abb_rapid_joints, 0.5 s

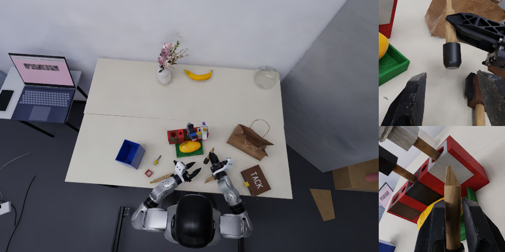R joints 0 -28 17 -29 75 11 -19, 309 -77 103, 90 39 -20, 13 -67 -73, 13. L joints 1 31 -25 -34 -50 26 -1, 244 -6 96, 64 -75 -18, -63 -65 43, 43. Camera 66 27 1124, 35 2 -93, 8 -100 1
T_ROB_R: MoveAbsJ [-0.2,-28.1,17.5,-29.0,75.1,11.1,-19.2], vmax, fine, tool0;
T_ROB_R: g_MoveTo 13.3;
T_ROB_L: MoveAbsJ [0.6,30.9,-24.5,-34.5,-49.6,25.9,-0.9], vmax, fine, tool0;
T_ROB_L: g_MoveTo 43.4;

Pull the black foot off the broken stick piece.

T_ROB_R: MoveAbsJ [-0.1,-28.1,17.7,-29.2,74.9,11.0,-19.2], vmax, fine, tool0;
T_ROB_R: g_MoveTo 0.0;
T_ROB_L: MoveAbsJ [1.4,30.5,-25.7,-34.1,-49.3,25.1,-2.3], vmax, fine, tool0;
T_ROB_L: g_MoveTo 44.4;
